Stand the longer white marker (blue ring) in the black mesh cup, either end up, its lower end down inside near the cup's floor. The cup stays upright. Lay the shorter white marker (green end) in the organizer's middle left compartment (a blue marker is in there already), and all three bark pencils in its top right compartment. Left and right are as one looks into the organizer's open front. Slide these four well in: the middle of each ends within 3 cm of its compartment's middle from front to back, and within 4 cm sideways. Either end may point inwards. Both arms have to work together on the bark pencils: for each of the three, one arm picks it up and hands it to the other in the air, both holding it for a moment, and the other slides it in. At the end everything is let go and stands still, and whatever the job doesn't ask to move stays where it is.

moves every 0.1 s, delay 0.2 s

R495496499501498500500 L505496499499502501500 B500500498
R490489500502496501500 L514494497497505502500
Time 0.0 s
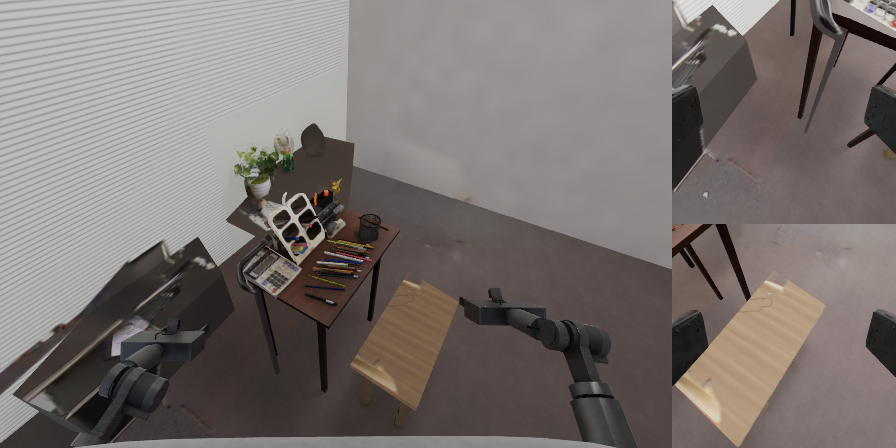C541 R604700394499568574600502500094e611658258 L392710380499566575600502500094e387661241 E500541

R479478498503491503500 L525486494495510504500
R469469496504487504500 L535478492494515506500
R463463494505484504500 L543471490492519507500
R458458493506482504500 L548467489490520508500
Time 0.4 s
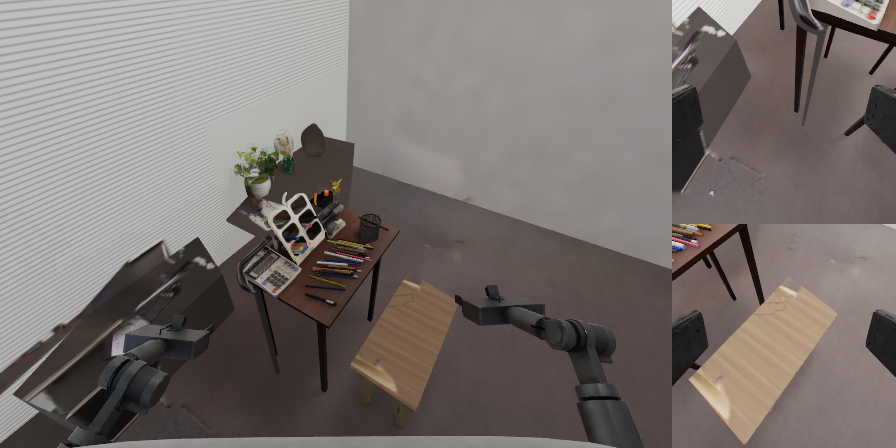C541 R595692393487565575599504514094e614657257 L402703377505571570599508485094e384660247 E500541

R457456493506482504500 L549465490491521508500
R457456493506481504500 L549464490491521508500
R457456493506481505500 L548464489491521509500
R457456494506482505500 L549464490491521509500
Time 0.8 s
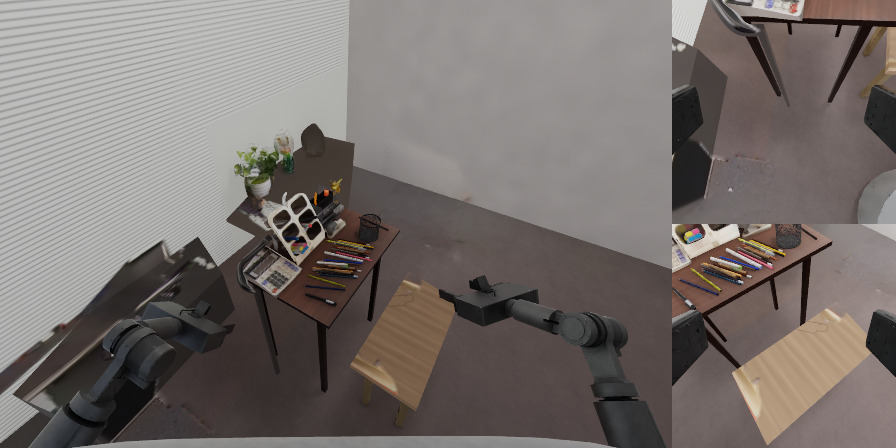C541 R576675389462558572590506542094e621656259 L422689372515582556587515453094e380656264 E500541

R456456493506481504500 L549464490491521509500
R456455493506481504500 L549463490491521508500
R457455493506482505500 L548463490491521509500
R457454493506481505500 L548463489491521509500
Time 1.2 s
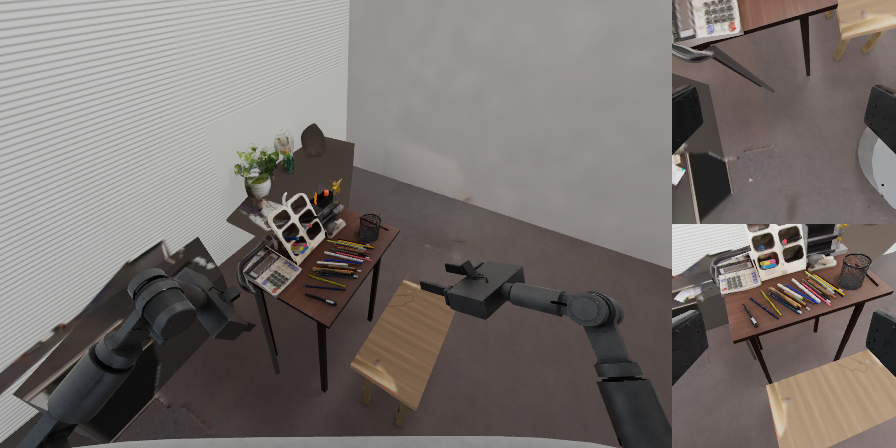C541 R557656385439549562573506568094e624652268 L442673367519591538565517426094e388646289 E500541

R456455492505481504500 L549462489491521508500
R456454493505481504500 L549461490491521508500
R461458493505483504500 L548462489491521509500
R465463494505486504500 L548462489491521509500
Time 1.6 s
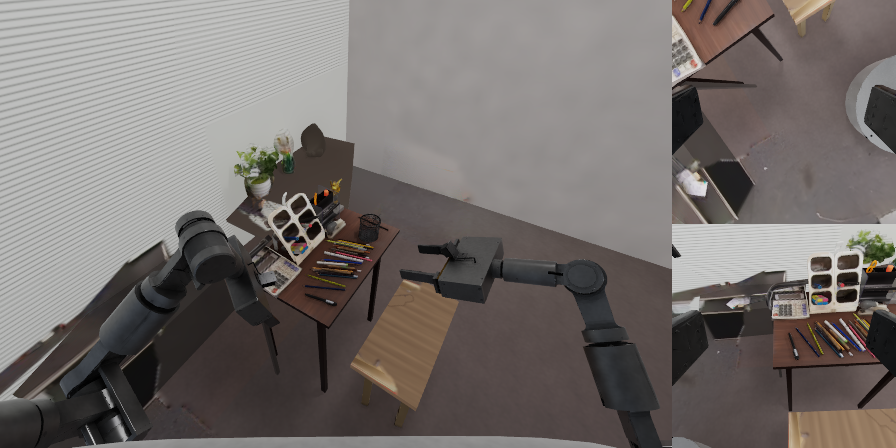C541 R541640381422541547553503584094e622649279 L460659363517596521540513409094e402632308 E500541

R476474496503490503500 L544466490492519508500e534444532
R486484498501494502500 L539469490493517507500e527444527
R494491500 L524479494496511505500
R498495500 L516487496498507503500
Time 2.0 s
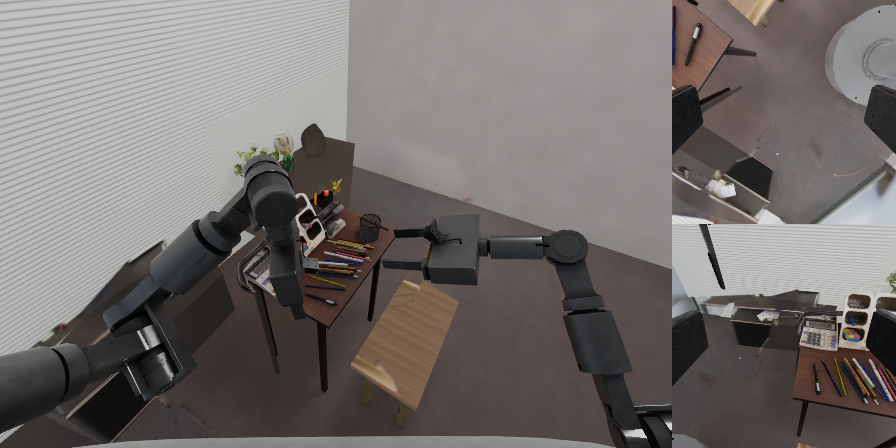C541 R528627379413536533536500593094e617644291 L481643358506600502507502400094e421610323 E500541

R499498500 L507496498498503502500
R500498501 L502499499e497493504
R500498501 Le495495504
R499497501
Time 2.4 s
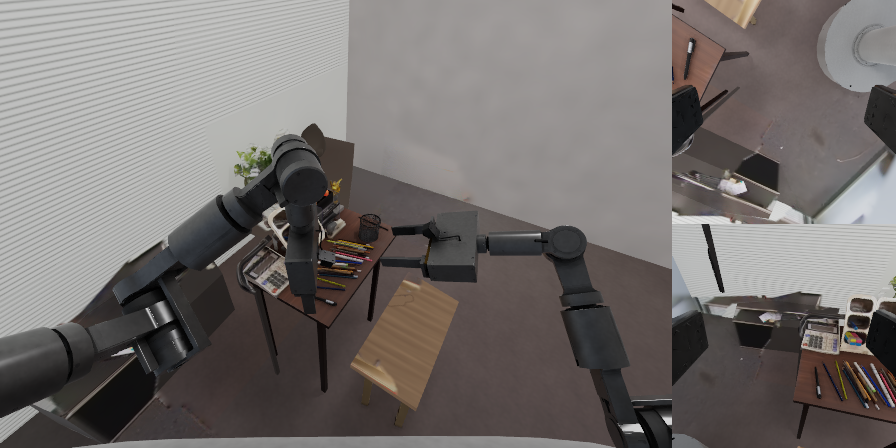C541 R527627379412535533535500594094e616643292 L486639357504600500500500400094e425601326 E500541

hold
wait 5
R500507500e500508499 L500508500e499508500
R500514500e500515499 L500514500e499515500
R500518500e500518499 L500517500e499518500
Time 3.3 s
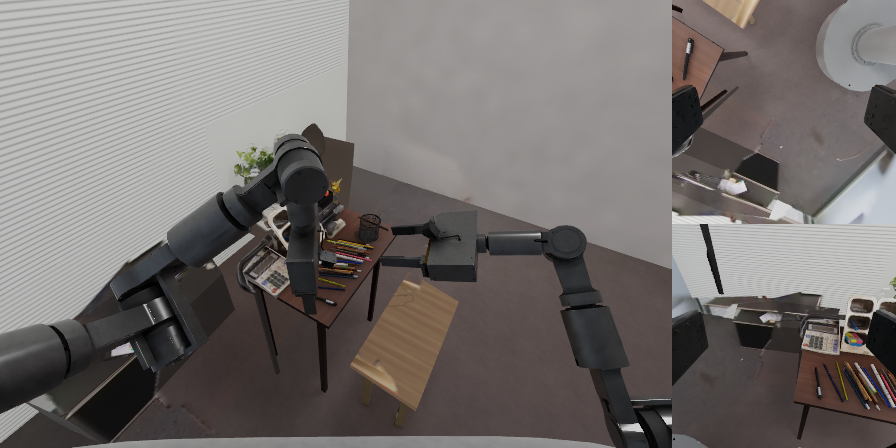C541 R527627379412535533535500594094e616644292 L485640357504600500500500400094e425601327 E500541

R500518500e501518499 L500518500e499518500
R500518500e501517500 L500518500e499519500
R500517500e500518500 L500517500e500519500
R501517500e500518500 L500517500e499518500
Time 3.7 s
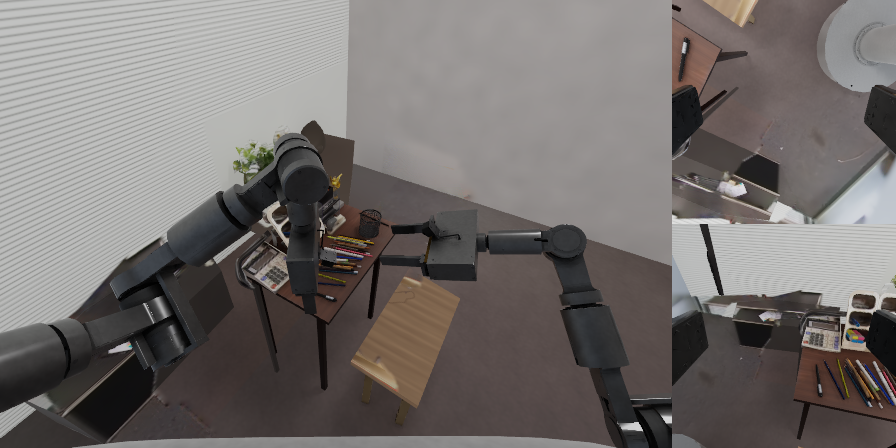C541 R529624378412535533535500594094e618642291 L487638356504600500500500400094e426599326 E500541

R501518500e500517499 L500518500e499518500
R500518500e500517499 L500518500e499519499
R500517500e500519502 L500517500e500519501
R500518500e501521502 L500518500e499520501
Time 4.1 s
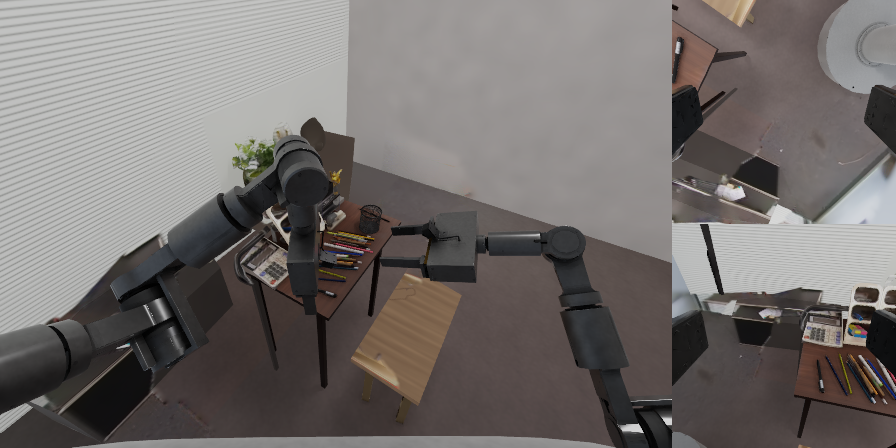C540 R528628380412535532534500594094e618645293 L487641357504600500502500400094e427602326 E500541

R500518500e500518501 L500518500e499519500
R500517500e500517500 L500517500e499518500
R500516500e501519502 L500516500e499518501
R500518500e501521502 L500518500e499520501
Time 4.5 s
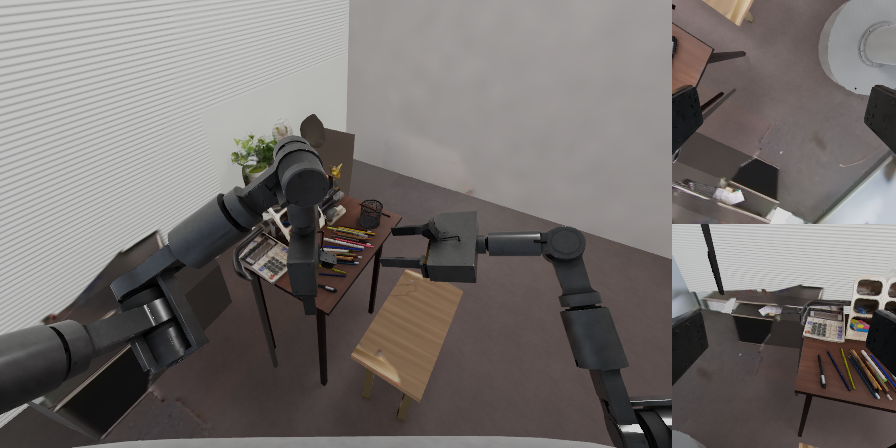C541 R532628373412535533535500594094e621645285 L491642351504600500500500400094e430602321 E500541

R500519500e500519500 L500518500e499519500
R500518500e500518500 L500518500e499518500
R500517500e500517500 L500517500e499518500
R501518501e500517500 L500517500e499518500
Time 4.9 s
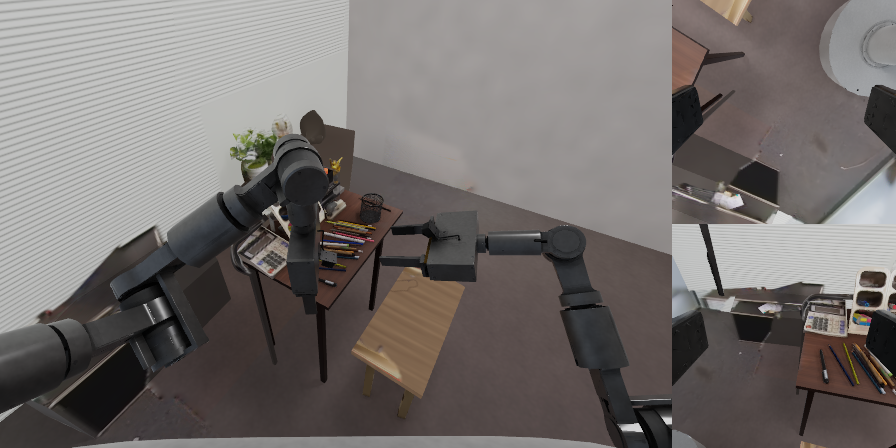C541 R527629377412535532535500594094e617645291 L486642355504600500501499400094e426603324 E500541

R500517500e501520502 L500517500e499519501
R500518500e501521502 L500519500e499520501
R500518500e500519500 L500518500e499519500
R500517500e500518500 L500517500e499518500
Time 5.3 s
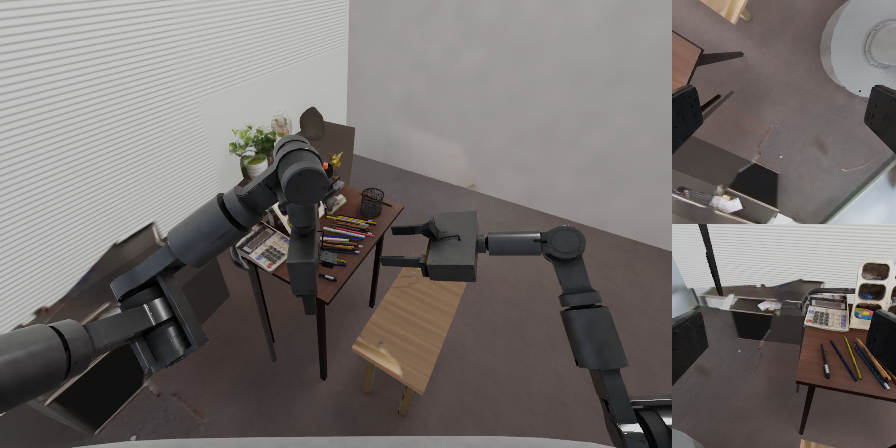C540 R527627379412535532535500594094e617644292 L486640357504600499501499400094e425601326 E500541

R500517500e500517500 L500517500e499518500
R500518500e500518499 L500518500e499519500
R501517500e501520502 L500517500e500519501
R500518500e501521502 L500518500e500520501
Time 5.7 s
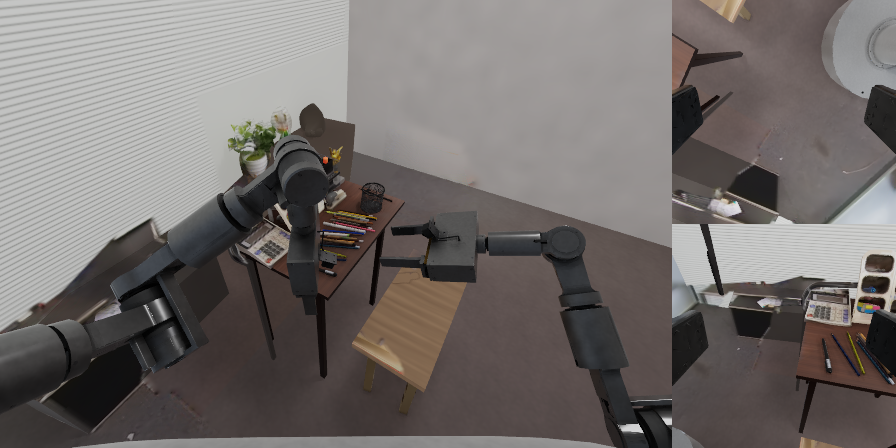C541 R530630376412535533535500593094e619647288 L489643354504600500500500400094e428604324 E500541

R500518500e500519501 L500518500e499519500
R500517500e500518500 L500517500e499518500
R500517500e500517500 L500517500e499518500
R500512500e500511499 L500512500e499512500
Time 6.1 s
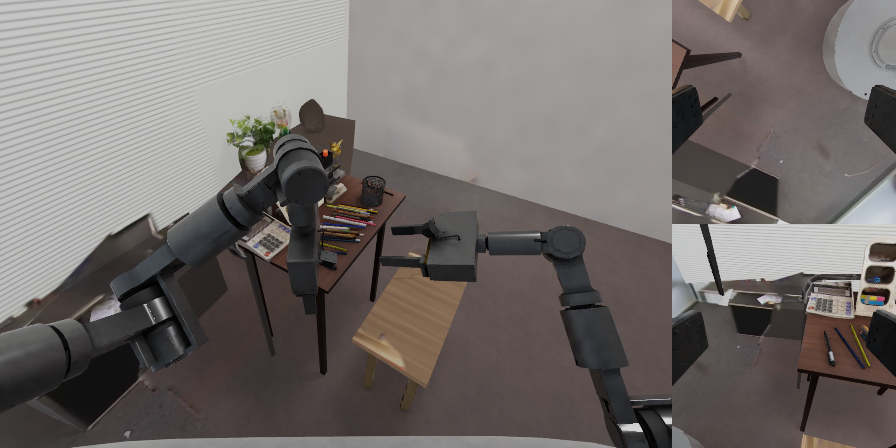C541 R529629375412535533535500594094e618645288 L488642353504600500500500400094e427603322 E500541

R500506500e500505500 L500506500e499506500
R500503500e500503500 L500503500e499504500
R500503500e500504501 L500502500e500504500
R500503500e501504501 L500502500e500504501
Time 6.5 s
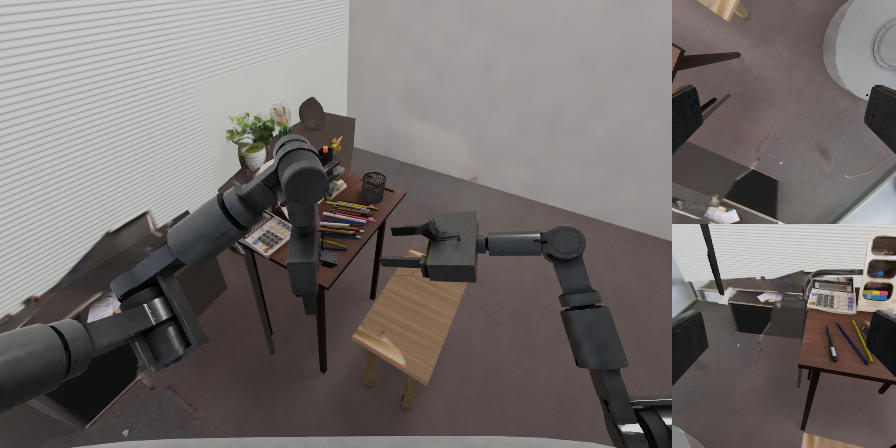C541 R529624382412535532534500594094e619641295 L488637359504600500501499400094e427598329 E500541

R500502501e501505502 L500503500e499504501
R501503501e500506502 L500503500e499505501
R500504500e500505500 L500504500e499505500
R500502500e501503500 L500503500e499503500
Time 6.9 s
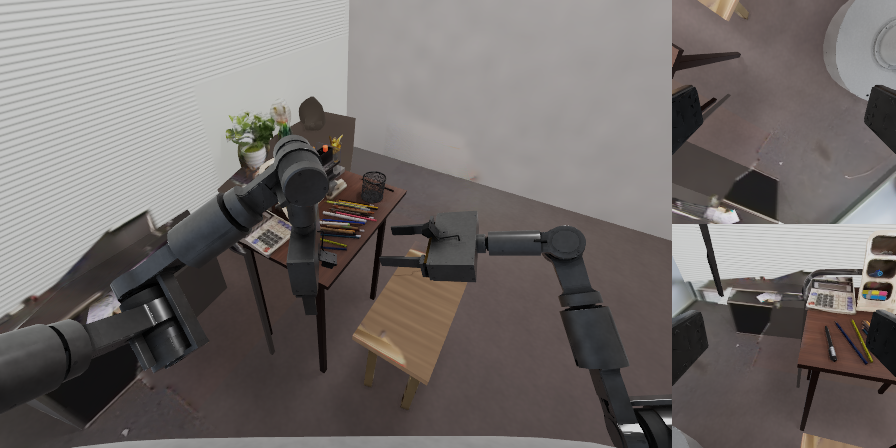C541 R529625382412535532534500594094e619641295 L488638359504600500501499400094e427598329 E500541

R500503500e501504501 L500503500e499504501
R500503500e500505501 L500503500e500504501
R500502500e500505502 L500503500e500504501
R500503500e501506502 L500503500e499505501
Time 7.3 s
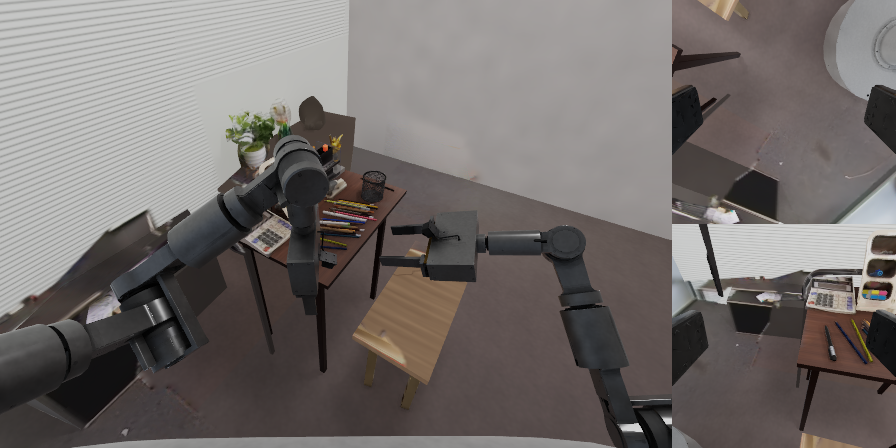C540 R529626380412535532534500594094e618643294 L488639358504600500501499400094e427600327 E500541

R500503500e501506503 L500503500e499505502
R501504501e500505501 L500503500e499505500
R501502500e500503500 L500502500e500503500
R500503500e500504500 L500503500e499504500
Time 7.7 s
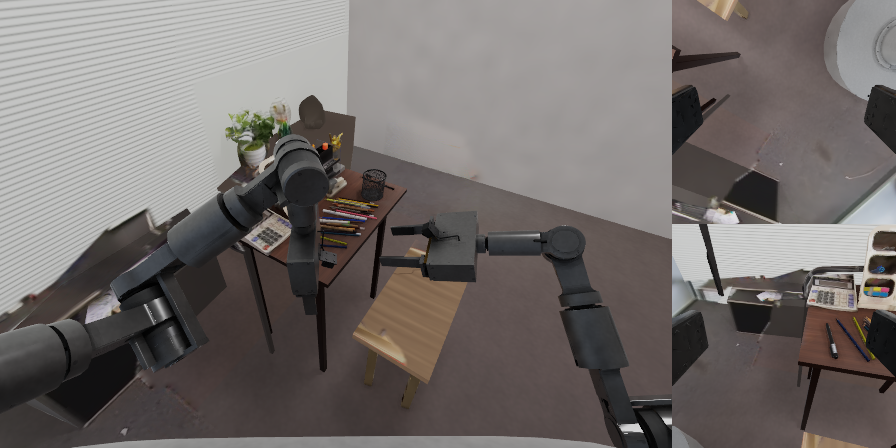C540 R529626380412535532534500594094e618642294 L488639358504600499501499400094e427599327 E500541

R500503500e501504501 L500503501e499504501
Re501504502 Le499503501
Re500504502 Le499503501
Re500503502 Le499503501
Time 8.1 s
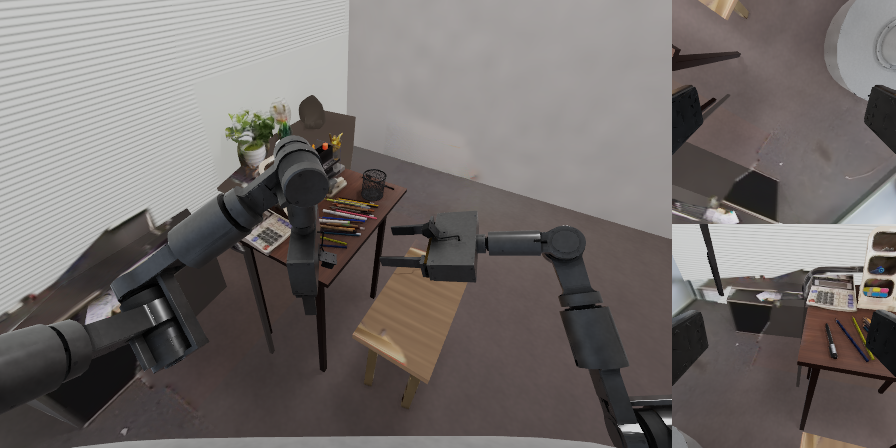C540 R529626380412535532534500594094e618642294 L488639358504600500501500400094e427600327 E500541

Re501503502 Le499502501
Re501503502 Le499502501
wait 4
B505501498
B509502496
B514503496
B517504495
B518504494
B518505494
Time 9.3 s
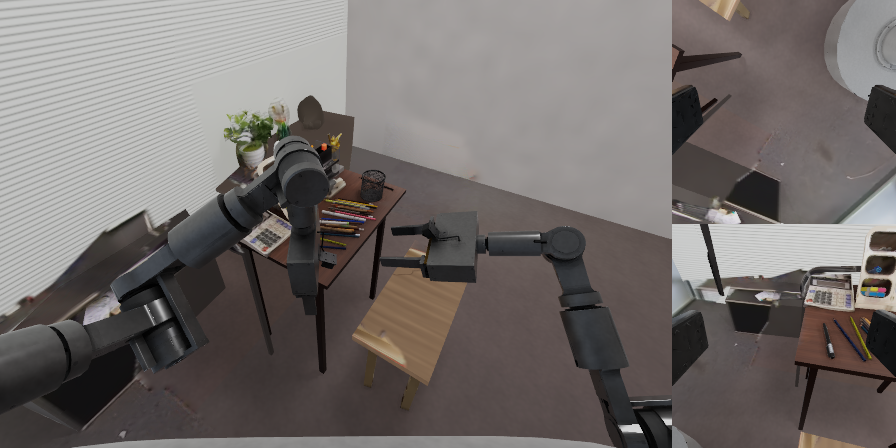C540 R529626381412535532534500594094e618642294 L488639358504600500501500400094e427600327 E500541

B518505494
B518505493
B518505493
B518504494
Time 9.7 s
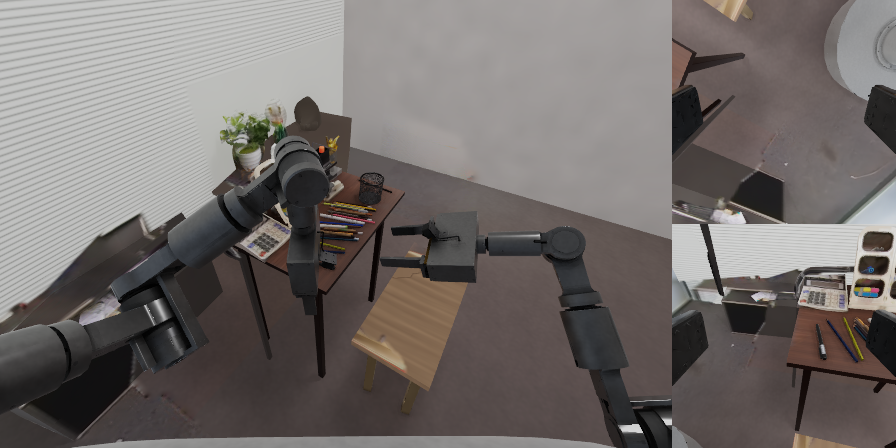C541 R531626378412535532534500594094e620642291 L489639356504600500501500400094e429599325 E500541

B518504494
B518504494
B518505494
B518505493
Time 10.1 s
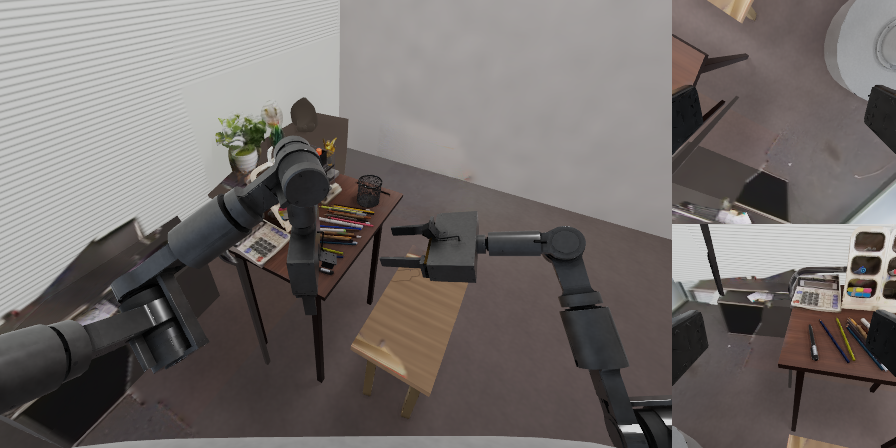C541 R527623377412535532534500594094e616640291 L486637355504600500501500400094e425597324 E500541

B518505493
B518505494
B519505493
B519505493
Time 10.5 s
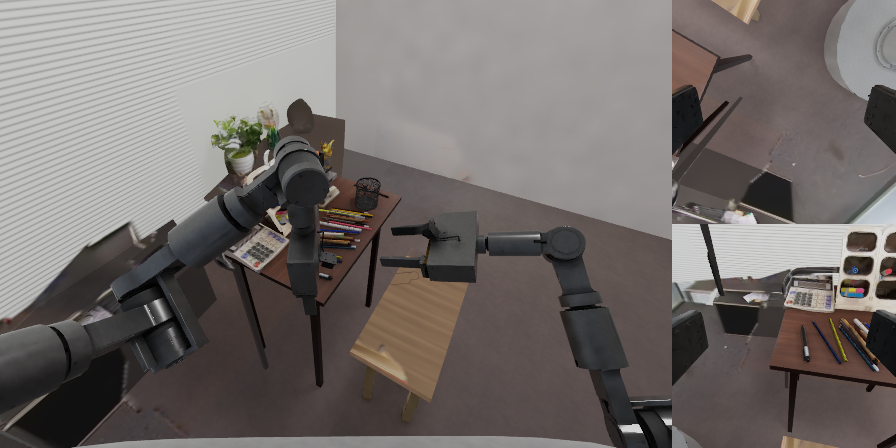C541 R526630377412535533536500593094e614646289 L484643355504600500500500400094e423604325 E500541

B518504494
B518504494
B518504494
B518505494
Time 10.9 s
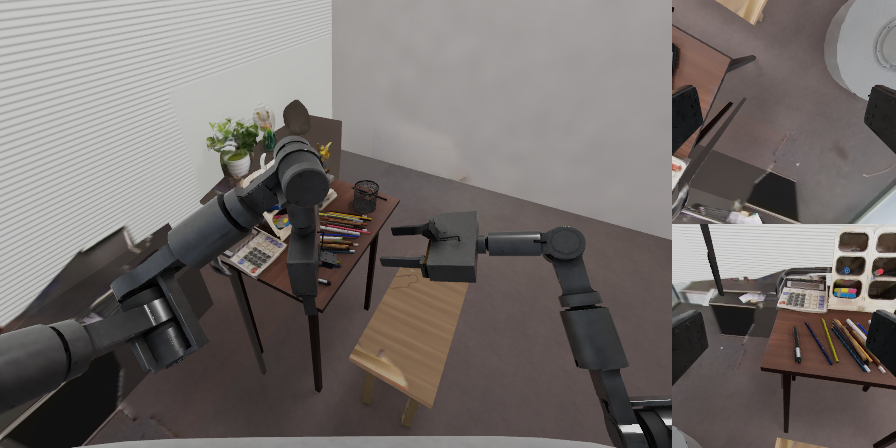C541 R530628377412535533535500594094e618645290 L488642355504600500500500400094e427602325 E500541

B518505494
B518505493
B518505493
B518505493
